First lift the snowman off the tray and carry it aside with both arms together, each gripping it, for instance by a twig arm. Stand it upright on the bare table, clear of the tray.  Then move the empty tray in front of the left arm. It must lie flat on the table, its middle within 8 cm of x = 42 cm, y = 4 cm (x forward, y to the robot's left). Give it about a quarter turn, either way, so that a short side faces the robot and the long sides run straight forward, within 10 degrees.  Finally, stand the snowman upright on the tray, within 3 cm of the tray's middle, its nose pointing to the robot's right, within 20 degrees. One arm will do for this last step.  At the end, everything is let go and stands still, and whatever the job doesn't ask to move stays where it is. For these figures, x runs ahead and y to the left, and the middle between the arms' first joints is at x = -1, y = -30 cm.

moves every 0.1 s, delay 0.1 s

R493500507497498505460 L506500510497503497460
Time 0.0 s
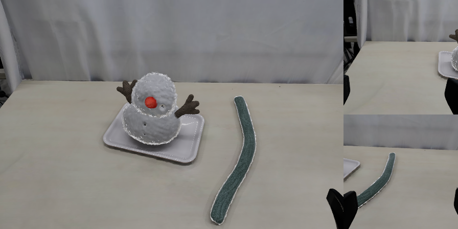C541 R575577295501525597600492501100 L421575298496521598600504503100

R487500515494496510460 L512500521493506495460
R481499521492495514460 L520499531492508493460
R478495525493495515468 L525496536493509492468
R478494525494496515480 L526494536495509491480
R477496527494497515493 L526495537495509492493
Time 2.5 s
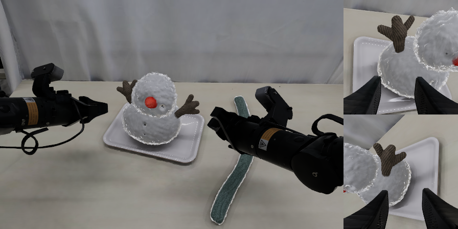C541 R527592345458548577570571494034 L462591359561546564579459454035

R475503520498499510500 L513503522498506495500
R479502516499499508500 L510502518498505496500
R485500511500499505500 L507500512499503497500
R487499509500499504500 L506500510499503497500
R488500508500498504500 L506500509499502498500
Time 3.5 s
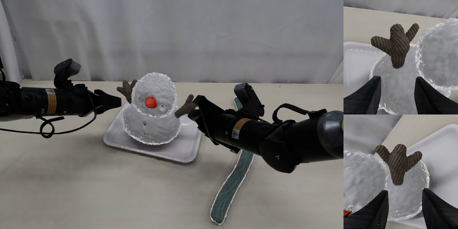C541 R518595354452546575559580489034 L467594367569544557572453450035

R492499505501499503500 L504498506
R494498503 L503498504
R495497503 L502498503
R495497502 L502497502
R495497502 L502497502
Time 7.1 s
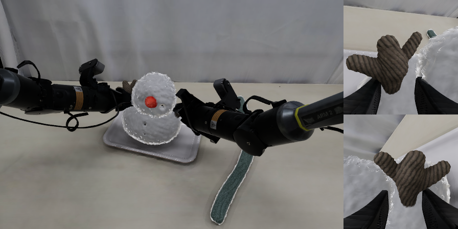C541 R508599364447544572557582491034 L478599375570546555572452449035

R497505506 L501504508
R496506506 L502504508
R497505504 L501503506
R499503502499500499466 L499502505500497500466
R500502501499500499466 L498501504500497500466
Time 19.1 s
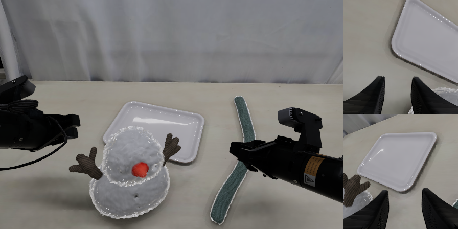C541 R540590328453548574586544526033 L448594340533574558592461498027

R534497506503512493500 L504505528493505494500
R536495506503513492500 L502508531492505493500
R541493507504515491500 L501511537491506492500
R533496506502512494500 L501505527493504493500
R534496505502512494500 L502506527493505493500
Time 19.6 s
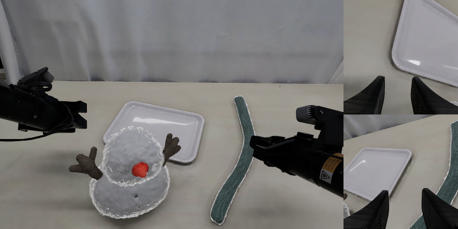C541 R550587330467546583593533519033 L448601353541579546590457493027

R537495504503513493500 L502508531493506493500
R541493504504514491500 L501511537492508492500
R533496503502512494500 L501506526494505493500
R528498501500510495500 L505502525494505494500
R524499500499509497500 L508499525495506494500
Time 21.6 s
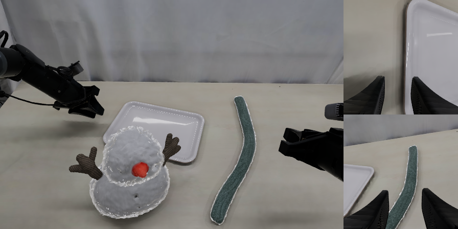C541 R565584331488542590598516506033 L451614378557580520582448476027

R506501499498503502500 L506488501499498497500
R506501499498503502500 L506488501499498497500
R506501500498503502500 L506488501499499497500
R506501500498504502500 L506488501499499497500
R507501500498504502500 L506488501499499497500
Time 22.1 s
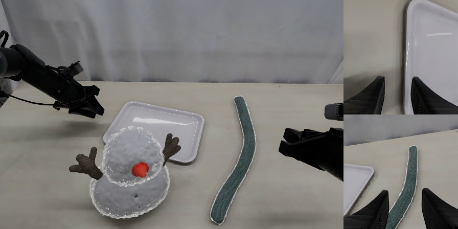C541 R565584331487542590599516506033 L451614378557580520582448476027

R507501500498504502500 L506488501500498497500
R507501500498504502500 L506488501500498497500
R506501499498503502500 L506488501500498497500
R506501499498503502500 L506488501499498497500
R506501499498503502500 L506488501499498497500
R506501500498503502500 L506488501500498497500
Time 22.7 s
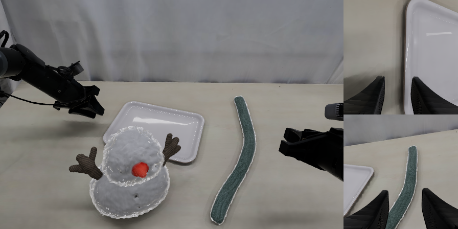C541 R565584331488542590599516506033 L451614378557580519582447476027

R506501500498504503500 L506488501500498497500
R506501500498504503500 L506488501499498497500
R506501500498504503500 L506488501499498497500
R506501500498504503500 L506488501499498497500
R507501500498504503500 L506488501500498497500
R507501500498504503500 L506488501500498497500
R506501500498504503500 L506488501500498497500
R506501500498504502500 L506488501499498497500
R506501499498503502500 L506488501499498497500
R507501500498504502500 L506488501499498497500
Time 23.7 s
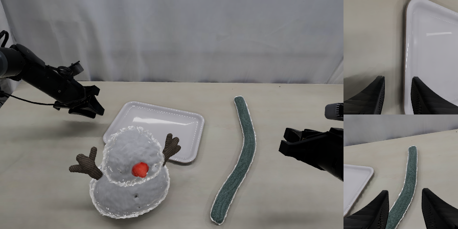C541 R565584331488542590599516506033 L451614378557580519582447476027

R506501500498503502500 L506488501500498497500
R506501499498503502500 L506488501500498497500
R506501499498503503500 L513494507500498497500
R506501500498504503500 L520501513500497496500
R507501500498504503500 L527506517500497496500
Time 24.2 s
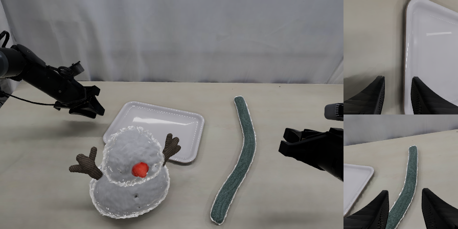C541 R565584331487542590598516507033 L452615378557580518581447475027

R506501500498504502500 L529507517500496495500
R506501500498504502500 L523500515500496495500
R506501500498504502500 L521496510500496496500
R506501500498503502500 L519493506501496496500
R506501499498503502500 L517491505501496496500
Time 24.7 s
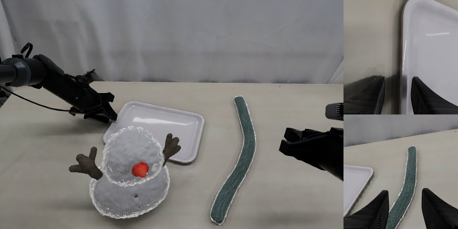C541 R566584331488542590599516505033 L459622381558580518581446476027

R506501499498503502500 L517492503501497496500
R506501499498503502500 L515494500500497496500
R506501500498503502500 L514495499499497497500
R506501500498504503500 L514495500499497497500
R507501500498504503500 L513496499499498497495
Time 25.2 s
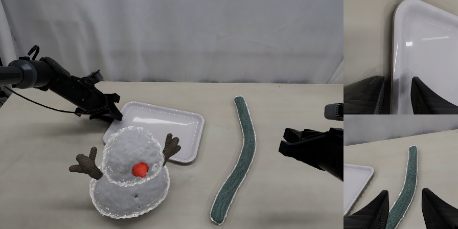C541 R565584331487542590599516507033 L463622382558579520581446476027

R507501500498504503500 L511497498499498497500
R506501500498504502500 L509498498498498497493
R507501500498504502500 L508498499498498497495
R507501500498504502500 L508498498498498497493
R506501499498504502500 L508499498498498496495
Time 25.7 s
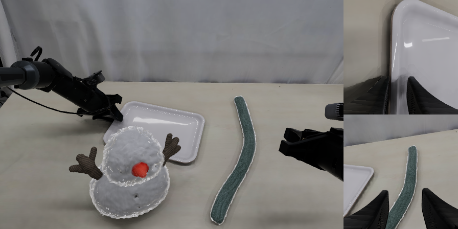C541 R565584331488542590599516506033 L464623382558579521581447476017

R506501499498503502500 L508498498498498496484
R506501499498503502500 L508497498498498496487
R506501499498503503500 L508497498498498497492
R506501499498503503500 L507496498498498497492
R507501500498504503500 L507496498498498497492
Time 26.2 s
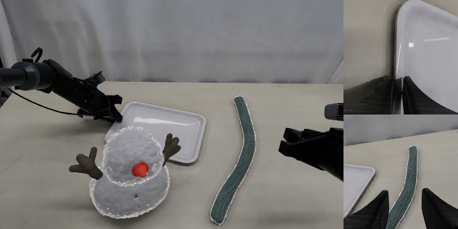C541 R565584331487542590599516507033 L464623382558579521581446476010

R507501500498504502500 L507496497498498497492
R507501500498504502500 L507496497498498497492
R507501500498504502500 L507497498498498497492
R506501500498504502500 L507497498498498497492
R506501500498504502500 L507496498498498497492
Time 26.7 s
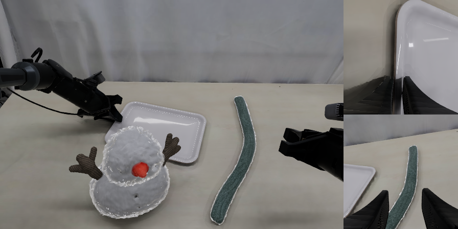C541 R565584331488542590598516506033 L464623382558579521581446476010

R507501500498504502500 L507496498498498497492
R506501500498503502500 L507497497498498497492
R506501499498503502500 L507496498498498497492
R506501499498503502500 L507496497498499497492
R506501499498503502500 L507496498498498497492
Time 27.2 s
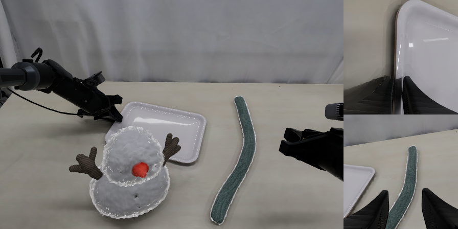C541 R565584331488542590599516506033 L464623382558578521581446476009

R506501500498503502500 L507496498498498497492
R506501500498504503500 L507497498498498497492
R507501500498504503500 L507496498498498497492
R507501500498504502500 L507496498498499497492
R506501500498504502500 L507496498498499497492
R506501500498504502500 L507496498498498497492
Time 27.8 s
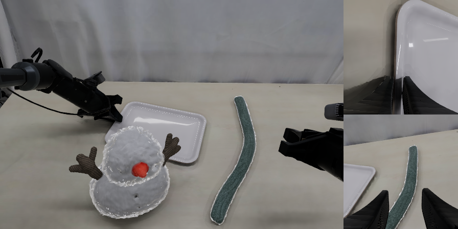C541 R565584331488542590599516506033 L464623382558578521581446476009

R507501500498504502500 L506496498498498498492
R506501499498503502500 L506496499498498498492
R506501499498503502500 L507496498498498497492
R506501499498503503500 L507496498498498497492
R505501499498503502500 L507496498498498497492
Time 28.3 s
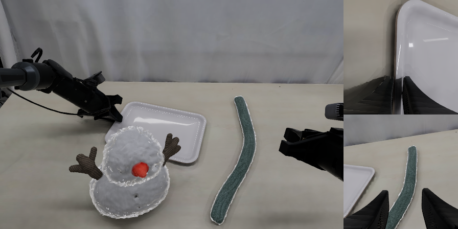C541 R565584331488542590599516506033 L464623382558578521581446476009

R506501500498504502500 L507496498498499497492
R506501500498504502500 L507497498498499497492
R507501500498504502500 L507496498498498497492
R506501499498503502500 L506496499498498498492
R506502499498503502500 L506497498498498498492
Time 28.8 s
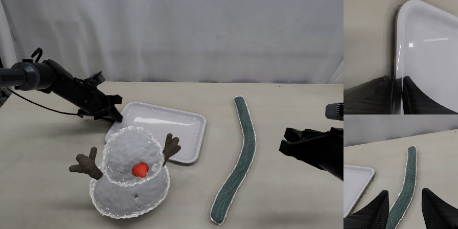C541 R566584332488542590599516506033 L464623382558578521581446476009

R506502499498503503500 L502491497498492497492
R505501499498503502500 L498486496498486497492
R506501500498503502500 L492483494498479497492
R506501500498504502500 L488481496499475497492
R506501500498504503500 L485481498500471498492
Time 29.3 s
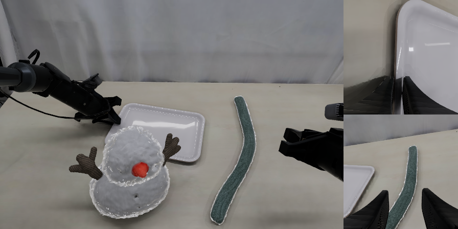C541 R565584331488542590599516506033 L463623379556579525583446486009

R506501500498503502500 L484480500501470498492
R506501500498503502500 L484482499501469497492
R506501500498503502500 L487483498501469497492
R506501500498504502500 L488485495501469497492
R506501500498504503500 L488486495501469497492
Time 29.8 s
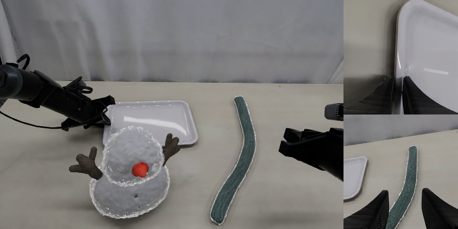C541 R565584331488542590599516506033 L456621375542581542585449515009

R506501500498504503500 L486486493502469497492
R506501500498504502500 L485487491502469497492
R506501500498503502500 L483487489502469497492
R506501500498503502500 L482488487502469497492
R506501499498503502500 L480488483502469497492
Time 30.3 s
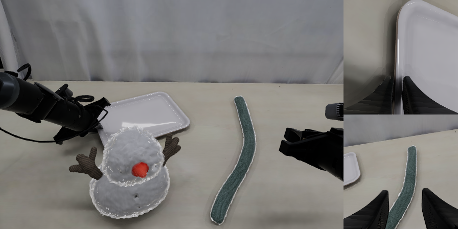C541 R565584331488542590599516506033 L451621369523581553575450543009

R506501499498503503500 L478489480502469497492
R506501500498504503500 L476489476502469496492
R506501500498504503500 L475490473503469496492
R506501500498504502500 L474490469503469496492
R507501500498504502500 L473491467504470496492
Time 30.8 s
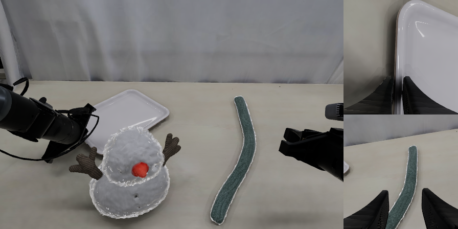C541 R565584331488542590598517506033 L441620357500581558553451569009

R507501500498503502500 L480490476504478497492
R506501500498503502500 L480491476504478497492
R505501500498503502500 L479491473504478497492
R506501500498504502500 L480491475504479497492
R506501500498504502500 L477493473504478497492
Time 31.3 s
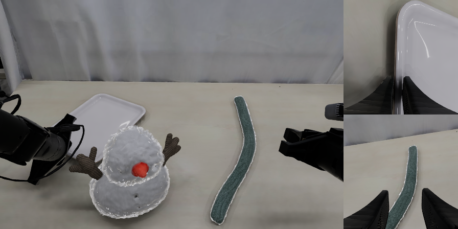C541 R565584331488542590599516506033 L433620346486581557537451579009

R506501500498504502500 L476494471504477497492
R506501500498503502500 L478495472504479497492
R506501499498503502500 L478496472504479497492
R506501499498503503500 L479497474503480498492
R506501500498503502500 L481498476503482498492
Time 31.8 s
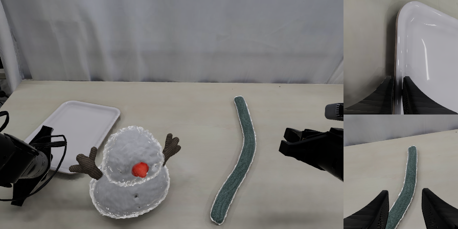C541 R565584331488542590599516506033 L424620334472580553517450585009

R506501500498504502500 L483498479503483497492
R507501500498504502500 L488498485503487497492
R507501500498504502500 L490497488503489497492
R506501500498503502500 L491497489503489498492
R506501500498503502500 L491497489503489498492
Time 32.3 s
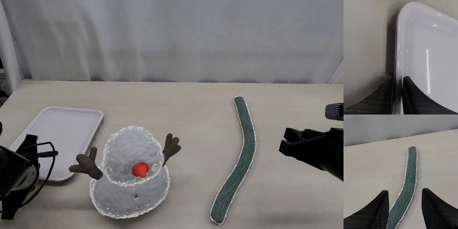C541 R565584331488542590599516506033 L419621328466580550508450586009

R506501499498503502500 L491497489503489498492
R506501500498503502500 L492498489503490497492
R506501500498504503500 L493498490503491497492
R506501500498504503500 L493497490503491498492
R506501500498504503500 L494497492503492498492
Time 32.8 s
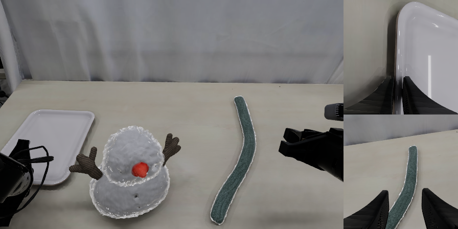C541 R565584331487542590599516507033 L417621325463580548503450586009

R507501500498504503500 L496497495503493498492
R507501500498504503500 L497496497503494498492
R506501500498504503500 L497496497503494498492
R506501500498504502500 L498496498503494498492
R506501500498504502500 L498496498503494497492
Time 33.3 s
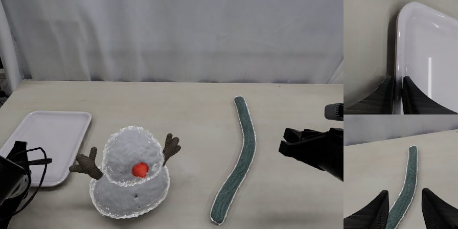C541 R565584331488542590599516506033 L416621324462580547502450586009

R507501500498504502500 L498496498503494498492
R506501499498503502500 L498496498503494498492
R506501499498503502500 L498496498503494498492
R506501500498503503500 L498496498503495497492
R505501499498503502500 L498496498503495497492
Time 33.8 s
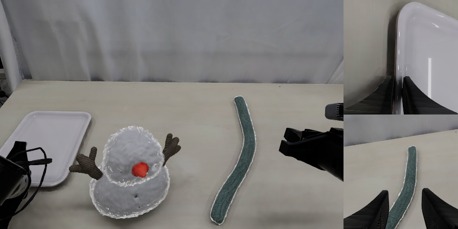C541 R565584331488542590599516506033 L416621324462580547501450586009

R506501500498503502500 L498497498503495498492
R506501500498504502500 L499497499503496498492
R506501500498504502500 L499497500503496498492
R506501500498503502500 L499497500502496498492
R506501500498503502500 L499497500502496498492
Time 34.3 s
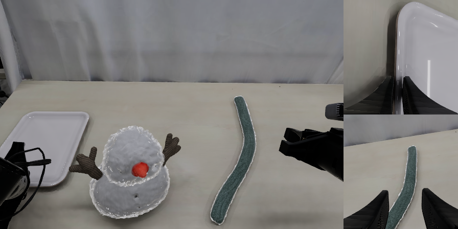C541 R565584331488542590599516506033 L416621324461579547500449586009

R506501499498503503500 L499497500502497498492
R506501500498504503500 L499497500502497498492
R506501500498504503500 L500497500502497498492
R506501500498504502500 L500497500502497498492
R507501500498504502500 L500497501502497498492
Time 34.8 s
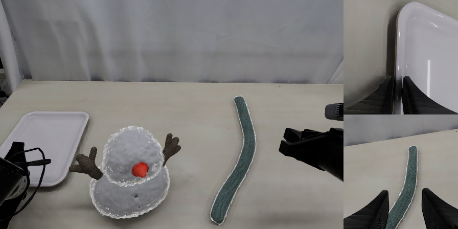C541 R565584331488542590598516506033 L416621324461579547499449586009

R507501500498503502500 L500497501503497498492
R506501500498503502500 L500497500502497498492
R505501499498503502500 L500497500502497498492
R506501500498504502500 L499497500502497498492
R506501500498504502500 L500497500502497498492
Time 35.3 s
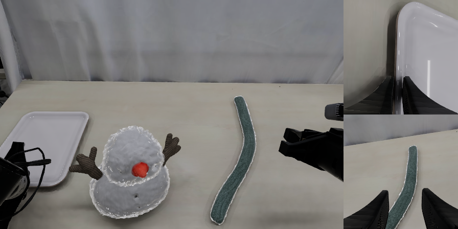C541 R565584331488542590599516506033 L416621324461579547499449586009

R507501500498504502500 L500497500502497498492
R506501500498503502500 L500497501502497498492
R506501499498503502500 L500497501502497498492
R506501499498503503500 L500495501502497498518
R505501500498503502500 L500493501502497498518
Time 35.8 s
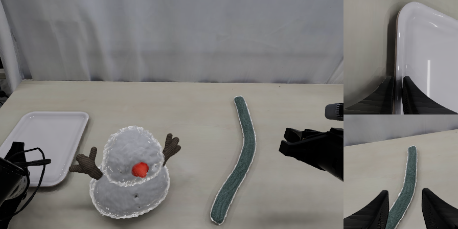C541 R565584331488542590599516506033 L416621323461579547499449586010

R506501500498504502500 L505484495503498498514
R506501500498504502500 L511476491503499499500
R507501500498504502500 L518474487503506502509
R506501500498503502500 L522477485503513504508
R506501499498503502500 L524481486504518506500
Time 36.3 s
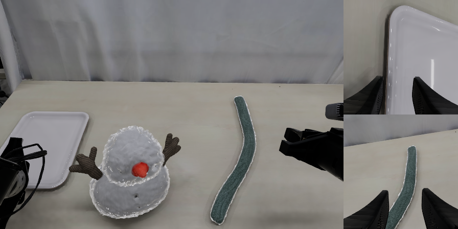C541 R566584331488542590599516506033 L419614321462578550502447585032

R506501499498503503500 L525483488505520507500
R505501500498503502500 L526484489505521507500
R506501500498504502500 L526485490506522507500
R506501500498504502500 L526486489506522506500
R507501500498504502500 L526487488506522506500
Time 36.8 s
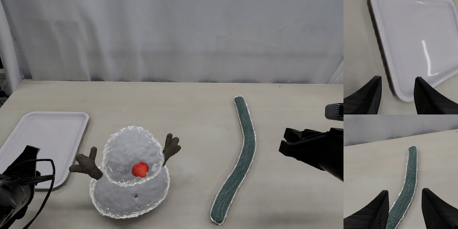C541 R565584331488542590599516506033 L429608315471571564532444577033

R506501499498503502500 L526487488506522505500
R506501499498503502500 L526488488506522506500
R506501500498503503500 L525489489506522506500
R505501500498503502500 L525489490506522506500
R506501500498503502500 L525488491506522505500
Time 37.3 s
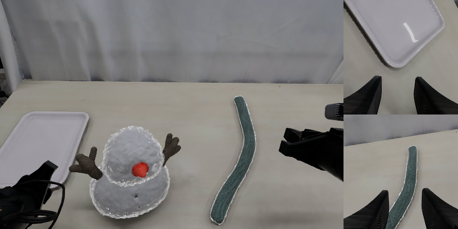C541 R565584331487542590599516506033 L441604310489564576562444555034

R506501500498504502500 L526488493506521505500
R506501500498504503500 L527487495507521506500
R506501500498504502500 L528487497508521506500
R506501500498504502500 L529485500509522506500
R506501500498503502500 L529484501509521505500
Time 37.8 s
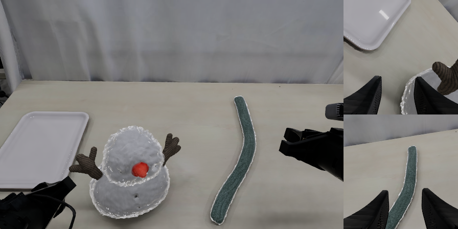C541 R565584331488542590599516506033 L451600307508557582580447529034

R506501499498503502500 L521487501507515503500
R506501499498503503500 L518489502506512503500
R506501500498503502500 L516490502505510503500
R506501500498504502500 L516490502505510503500
R507501500498504502500 L516490503505509502500
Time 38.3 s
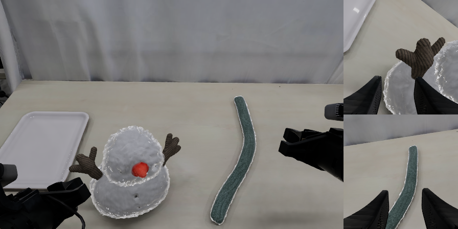C541 R565584331487542590599516506033 L457596308519552584587451511034

R507501500498504502500 L514491502504507500500
R506501500498503502500 L513491502503506499500
R506501500498503502500 L512492502503505499500
R506501500498503503500 L512492503503505500500
R506501500498503502500 L513492503503505499500
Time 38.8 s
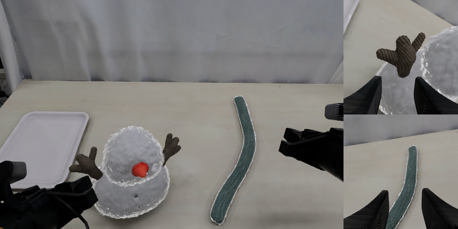C541 R565584331487542590599516506033 L461594308525548584589455499034

R506501500498504503500 L512492503502504499500
R507501500498504502500 L509494502501503499500
R506501500498504502500 L506496502
R506501500498504502500 L505497501
R507501500498504502500 L505497501
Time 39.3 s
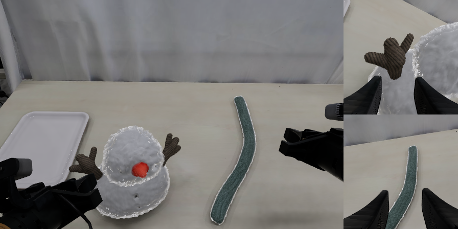C541 R565584331488542590599516506033 L463593309528547584590456495034

R506501500498503502500 L505497501
R506501500498503502500 L505497501500500497500
R506501500498503503500 L505497500500500497500
R506501500498503502500 L505497500500500497500
R506501500498504502500 L504497501500499497500
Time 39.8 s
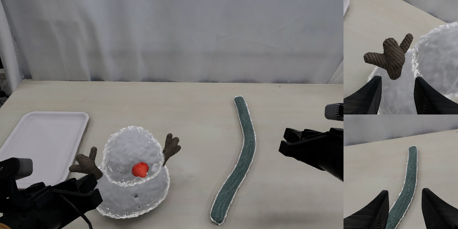C541 R565584331487542590598516506033 L463593309528546584590457494034

R506501500498504502500 L504497501500499497500
R506501500498504502500 L504497501500500497500
R506501500498503502500 L504497501500499497500
R506501500498503502500 L503497501500499497500
R506501499498503502500 L503496501500499497500
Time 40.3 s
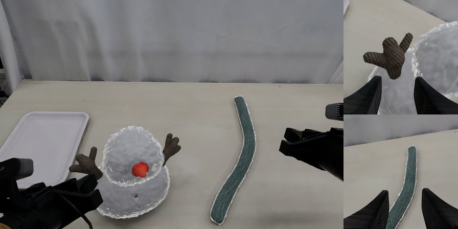C541 R565584331488542590599516506033 L463593309528547584590457494034

R506501500498503502500 L503496501500499496500
R506501500498504503500 L503496501500499496500
R506501500498504503500 L503496501499499496500
R506501500498504503500 L503496501500499497500
R506501500498504503500 L504497501500499497500
R506501500498504503500 L504496501500499496500
R507501500498504503500 L503496501500499496500
R507501500498504503500 L503496501500499497500
R506501500498504503500 L503496501500499497500
R506501500498503502500 L504496501500499497500
R506501500498503502500 L504496501500499496500
R506501500498503502500 L506503510499499495500
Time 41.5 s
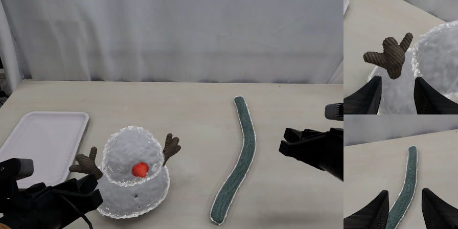C541 R565584331487542590599516506033 L463593309528547584590457494034

R506501500498504503500 L508509517498498494500
R507501500498504503500 L509509516498498494500
R507501500498504503500 L511507515498499494500
R506501500498504502500 L510505515499499496500
R506501500498504502500 L509504516500499496500
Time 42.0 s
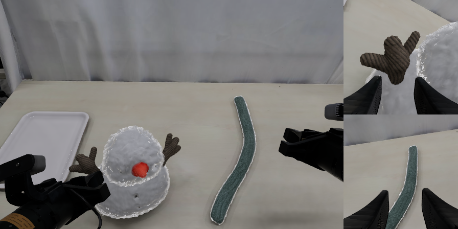C541 R565584331487542590599516506033 L465598314528548583589455496034

R506501500498504502500 L508502514500500496500
R506501500498503502500 L507499510500499496500
R506502499498503502500 L506498509501499496500
R506501499498503503500 L506499509501499496500
R506501500498503502500 L506500511501499496500
